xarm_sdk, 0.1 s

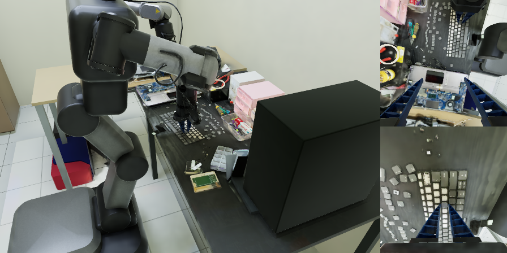R 281 -18 16, 0 0 -100, -99 -14 0, 18. L 308 253 195, 8 -31 -95, -97 -26 0, 101. Camera -76 -990 774, 30 76 -58, 93 -36 0
right.set_servo_cartesian([280.7, -17.7, 16.0, -179.8, 0.1, -81.7])
right.set_gripper_position(153)
left.set_servo_cartesian([307.9, 252.7, 195.1, 180.0, -19.0, -75.2])
left.set_gripper_position(850)

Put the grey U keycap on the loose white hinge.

right.set_servo_cartesian([280.6, -17.6, 18.6, -179.8, 0.1, -81.8])
right.set_gripper_position(242)
left.set_servo_cartesian([307.9, 252.7, 195.0, 180.0, -19.0, -75.2])
